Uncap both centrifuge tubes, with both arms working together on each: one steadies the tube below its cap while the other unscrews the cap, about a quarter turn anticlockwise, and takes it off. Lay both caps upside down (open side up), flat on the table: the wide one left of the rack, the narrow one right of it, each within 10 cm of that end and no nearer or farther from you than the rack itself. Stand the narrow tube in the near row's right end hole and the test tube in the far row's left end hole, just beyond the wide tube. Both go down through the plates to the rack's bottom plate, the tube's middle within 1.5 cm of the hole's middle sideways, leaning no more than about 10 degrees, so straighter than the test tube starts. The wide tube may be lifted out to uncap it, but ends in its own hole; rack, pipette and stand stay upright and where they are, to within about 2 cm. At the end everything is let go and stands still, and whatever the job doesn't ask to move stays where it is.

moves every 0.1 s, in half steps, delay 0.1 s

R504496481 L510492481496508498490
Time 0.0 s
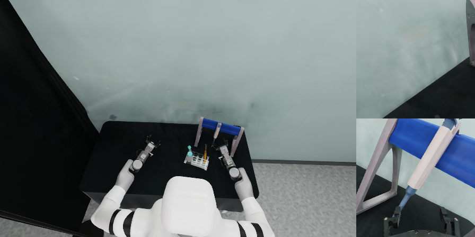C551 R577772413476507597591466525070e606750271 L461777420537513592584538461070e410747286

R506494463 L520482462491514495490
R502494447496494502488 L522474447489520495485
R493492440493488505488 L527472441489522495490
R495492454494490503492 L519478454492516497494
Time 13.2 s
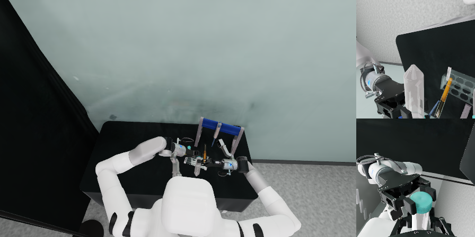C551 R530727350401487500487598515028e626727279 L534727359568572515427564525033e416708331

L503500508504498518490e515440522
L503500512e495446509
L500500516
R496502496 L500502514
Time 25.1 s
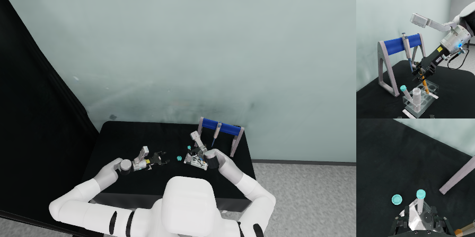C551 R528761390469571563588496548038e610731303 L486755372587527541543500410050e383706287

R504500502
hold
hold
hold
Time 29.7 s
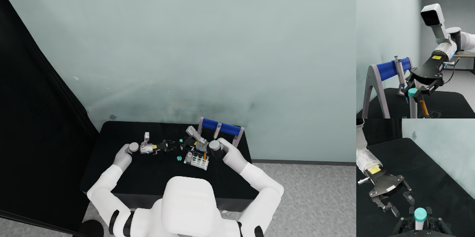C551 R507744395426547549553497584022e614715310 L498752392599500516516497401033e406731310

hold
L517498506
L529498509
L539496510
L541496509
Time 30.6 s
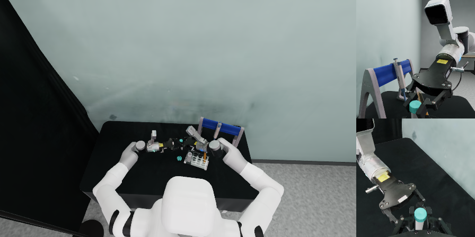C551 R507744395426547549553497584022e614715310 L509751394599499516516497401033e411732314

L506502501502500500467
L502502500502500500467
L500502500500500500480
L500502500500500502487
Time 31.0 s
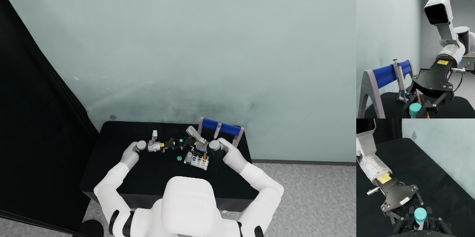C551 R507744395426547549553497584022e614715310 L510750395599499516516498401014e412732315

L500504500500500502487
L500502500500500500487
R500500500500500500517
R500500500500500500517
R500500500500500500515
hold
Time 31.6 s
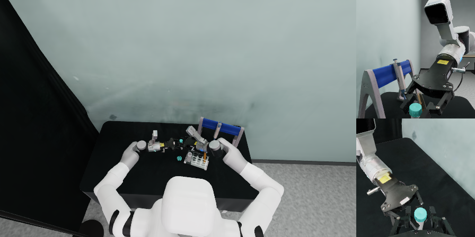C551 R507744395426547549553497584037e614715309 L510751395599499516516498401014e412732315

hold
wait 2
R515490488
R532480478
R539472471504492496500 L501500490490502499490
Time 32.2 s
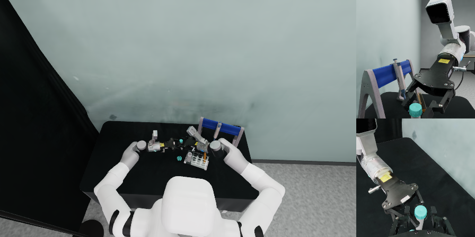C551 R510743393426547549553497584038e616714308 L510751395599499516516498401014e412732314

R539472467507486491500 L504500481482506498490
R531474474511480487500 L507498471473508495490
R521482475512474483500 L509496469469508495490
R516484480516472482500 L510498463467510496490
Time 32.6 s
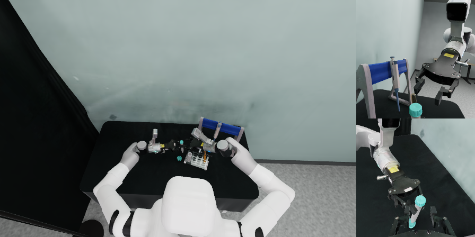C551 R516738386424551540539487591038e621708304 L512751390599499511511479403014e411732314

R516486482516474482500 L510496463465510494490
R516490480514472482500 L510498463465510494490
R514490480516472482500 L510498463465510494490
R514492482518472484500 L510498463465510496490
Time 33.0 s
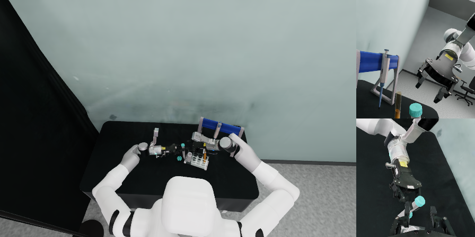C551 R519736382423557530516472595038e623703304 L514750383600496505502454411014e410733312

R512494481516470484500 L510498463465510496490
R514496482516472484500 L508496463467508494490
R512496483519472486500 L510498463467508494490
R510498481519472486500 L510500463465510496490
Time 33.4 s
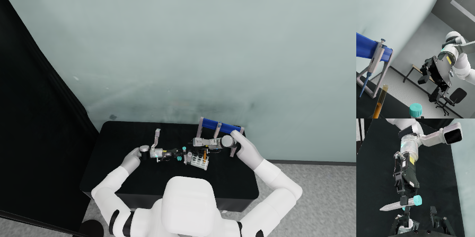C551 R521735377424562521492459591038e623699305 L516749375600492500494433426014e409734310

R510500481519472486500 L510498463465510496490
R510502481519472488500 L510498463465510494490
R510502483519472488500 L510500463465510494490
R510504483521472486500 L510500463465510494490
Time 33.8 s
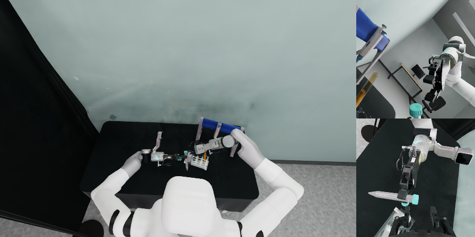C551 R523735373427567514469449580038e624697305 L518749368599487495487417446014e409735308

R508504483521472488500 L512498462465510494490
R506506479521472488500 L512498462465510496490
R506506479521472488500 L512498460465510496490
R506506479523472487500 L512496460465510494490
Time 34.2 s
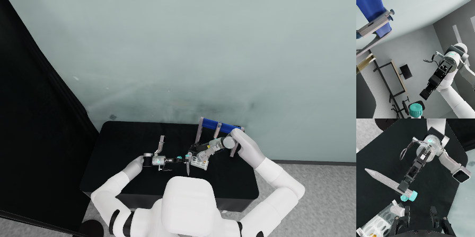C551 R525737369432572510446441560038e624695304 L520748360598481492479406474014e409737306

R506508481523474487500 L510498461465510494490
R504508479522474485500 L510500463467510494490
R502506482521476488500 L510500465469510495490e502514482
R501504488513484492500 L507500475480506498490
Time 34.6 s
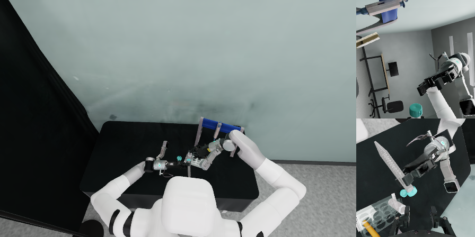C551 R526738366436577511433438541038e624694304 L522748354597476491475403496014e409738303

R501506490515486492500 L506494481485504496490
R501506488519482490500 L504494483485504496490
R500504486513484492500 L504498485488504497490
R501506488515486492500 L503500490494502499490
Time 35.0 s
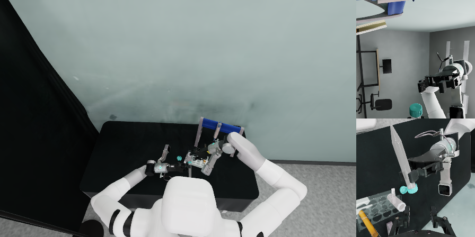C551 R527739364441579513424439525038e625694303 L523747351596472492473404507014e409739302

R501508488519484490500 L502498496e493490509
R498506486515486492500 Le493488511
R499504490513488492500
R499506490513486490500
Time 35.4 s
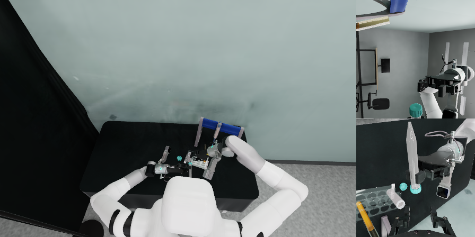C551 R527740363444581517419442512038e625693302 L523748350596472492473404508014e408739302

R497502490507492495500
R495500494
hold
hold
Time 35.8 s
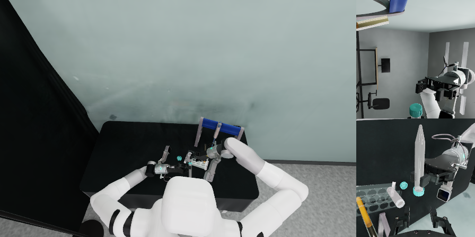C551 R527741362446582518418444507038e625693302 L523747350596472492473404507014e408739302

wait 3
R493512493
R486522487
R482530482
R480532482
R486520487
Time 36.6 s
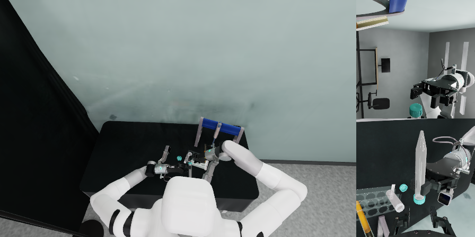C551 R524745360446582518418444507038e625695303 L523747350596472492473404507014e408738302

R491516489
R489516491
R489514491
R493510493
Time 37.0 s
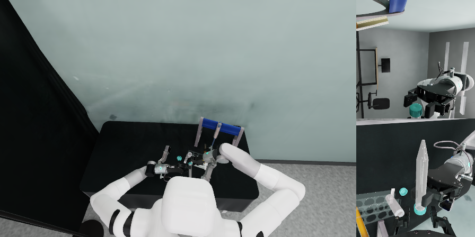C551 R522748358446582518418444507038e624696303 L523747350596472492473404507014e408738302

R496506496502498500463
R498504496500498500463
R500502496498500500475
R500502496498500500480
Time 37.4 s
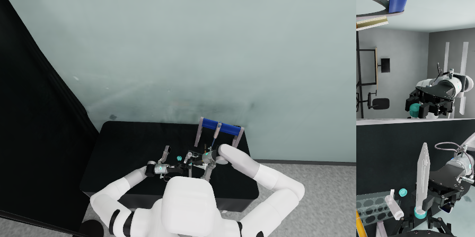C551 R521749358446582518418444506021e624696304 L523747350596472492473404508014e408738302

R498502496500500500480
R498502496500500500480
R498502496499500510490
R498500498500500520490
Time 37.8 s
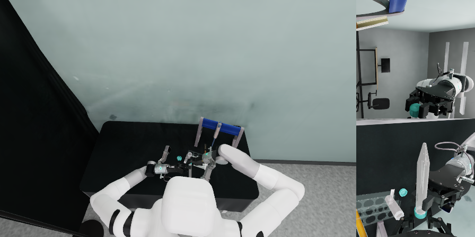C551 R521749358444580519419442507021e625697302 L523747350596472492473404507014e408738302

R498500498499502530490
R498500496500502538490
R500498496501502540490
R500500496500502538490
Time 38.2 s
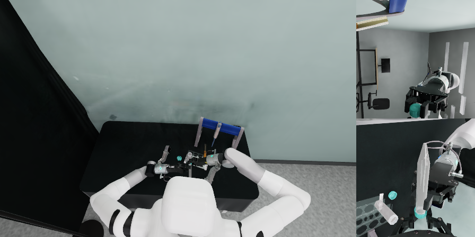C551 R521748358423561520439421506021e630701293 L523747350596472492473404508014e408738302

R500500498500502538490
R500500498500502538490
R500500498500504538490
R500500496498504538490
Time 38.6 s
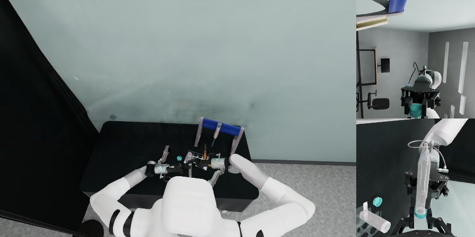C551 R521748359410537523463407506021e632705287 L523747350596472492472404507014e408738302

R500502496498502538490
R498502498500502538490 L502504500
R498502498500502538490 L500506500
R498502498500502538490 L500506500
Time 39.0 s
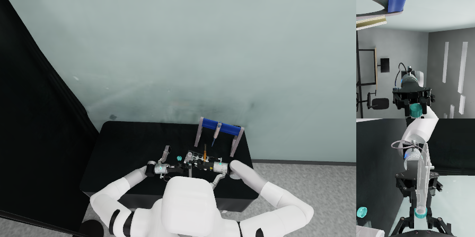C551 R521747358404510524491401505021e630711286 L523746350595471491472404507014e408738302

R498502498500502538490e482550502 L500506500
R498502498500502538490e478554504 L500506500
R498502498501502540490 L500506500
R498502500500500538490 L500506500
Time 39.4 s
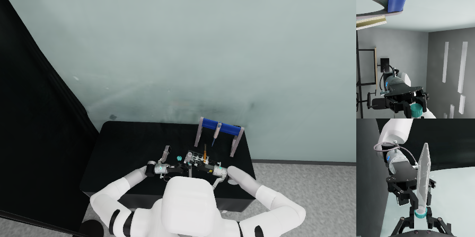C551 R521747358405482526520402504021e626720287 L523747350595471491472404507014e408738302

R498502502500500538490 L500506500
R498500502500502538490 L500504502
R498500500500502536490 L500504502
R498500500502502532490 L500504502
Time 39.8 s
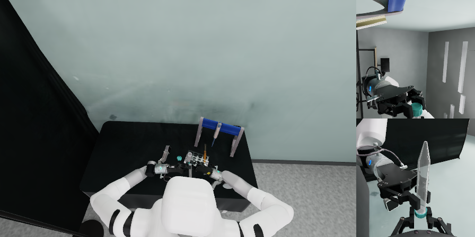C551 R521747359412460527542409504021e621728290 L523747350595472491472404507014e408738302

R497500506500500518490 L500504502
R495500513 L498504502
R498498514
R500496514e492512497
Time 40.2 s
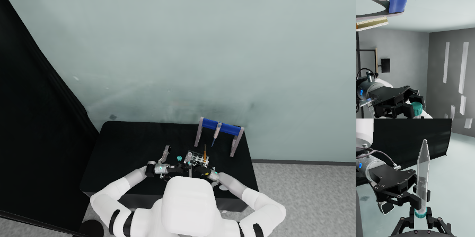C551 R521748360416453527549413505021e617733291 L523747351596472492473404507014e408738302

R499496508e495512493
R500496504
hold
hold
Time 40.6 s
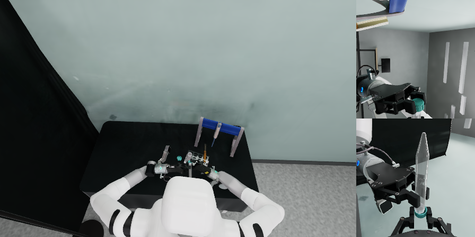C551 R521747361416453527550413504021e616734291 L523747350596472492473404507014e408738302

hold
R517510506500502498490
R535518510496502496490
R556524514485504496490 L504502504507496505490
R564524513477506495490 L509502509515492510490
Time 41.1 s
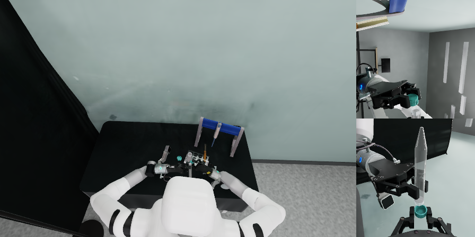C551 R527749363416455530549413508021e618732289 L523748350596474492474403506014e408738302

R561528509471506491490 L514500515522488514490
R559524505467506490490 L516500518526484515490
R555524504465506492490e536466462 L516498520528482515490
R553526504463506494490e530468466 L516498518528484515490
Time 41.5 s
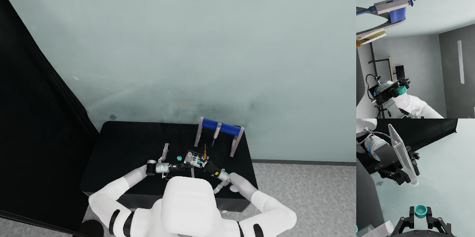C551 R541755365415471544545415529021e625725283 L527749355599488501488402483014e406737302

R549528509463508496490 L516500516526484517490
R548530511463508496490 L516498518526482517490
R544532511464506498490 L518498518528484515490
R542532513464506498490 L518498518528484515490
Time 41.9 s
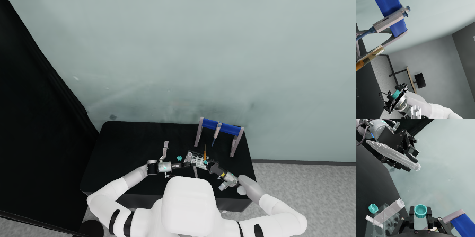C551 R549761368418484554546425547021e629720279 L530751358599498511502406466014e405736301

R538534516464506498490 L518498518528482517490
R536532516466504500490 L520498516528484517490
R532534516466504500490 L520498516526484515490
R535538520464506500490 L520498516526484515490
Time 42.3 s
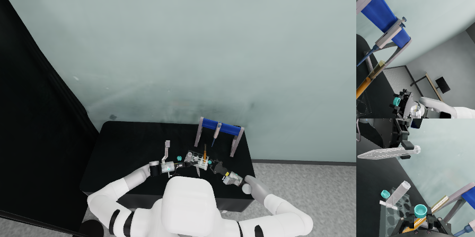C551 R557769371420501560549443566021e631715279 L534752363596509526522418447014e406737301

R533540520464506500490 L522498514526484515490
R531540523464504502490 L522500514526484515490
R527540523464504502490 L524498513528486515490
R525540525464504502490 L522496514528486515490
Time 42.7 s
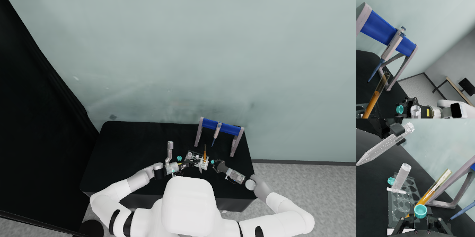C551 R562777375422514561552461576021e631714280 L537753367591514539537432437014e408739302

R523540524464504502490 L522496516526484515490
R521542526464504502490 L524498515526484515490
R519542526464502504490 L524496515528484515490
R517542526466502504490 L524496515528484517490
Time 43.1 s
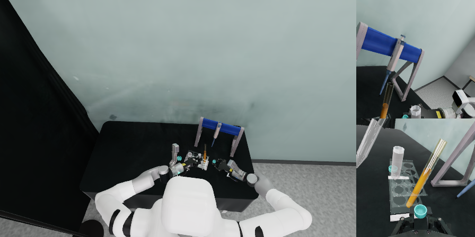C551 R566786379422528556554485583021e630715284 L540754371583516553554451431014e413742304

R515534522472502503490 L524498513526484517490
R512526519476502503490 L524498515526486515490
R510514513488502499490 L522502518526484515490
R505502509 L522502518526484517490
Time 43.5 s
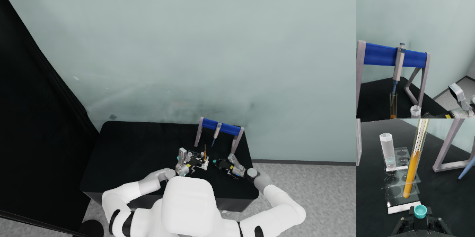C551 R569792382422536552556500583021e628716288 L544754375573514567568473431014e420745306

R502498504 L524502515526484517490
R500498504 L522502518526484517490
L519512512519488512490
L515518508513492509490
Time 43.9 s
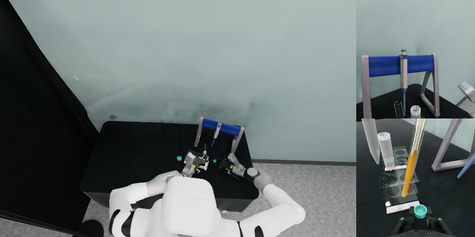C551 R569792383423536552556500583021e627717289 L548755378564509576577494436014e428747308

L509520507509494507490
L507516505506498503490
L502514504
L502514502
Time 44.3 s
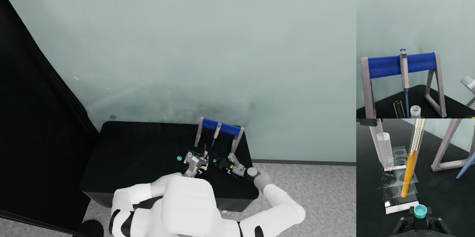C551 R569792383423536552556500583021e627716289 L549758379562507578579499438014e431749308

L502514500500498502490
L502516500
L502510500
hold
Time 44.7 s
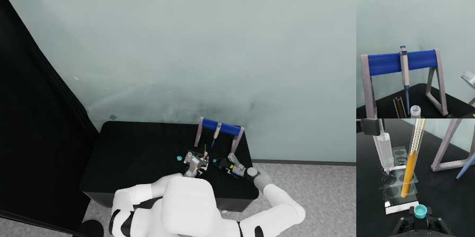C551 R569792383423536552556500583021e627717289 L549761379561508579579500439014e432749308

hold
hold
R500508500 L504508498
R500514500 L504514496502500500490
R502524498 L504524496
